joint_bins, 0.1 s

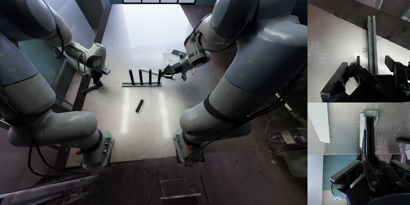R joints -4 15 -3 -136 70 111 -149, 461 -140 126, 0 87 -50, -100 0 0, 20. L joints 6 23 -2 -130 37 133 34, 449 412 20, -26 43 -87, 86 51 0, 64. Camera -108 -42 704, 49 -5 -87, -4 -100 3

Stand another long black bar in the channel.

128 128 128 128 128 128 128 0 128 128 128 128 128 128 128 182
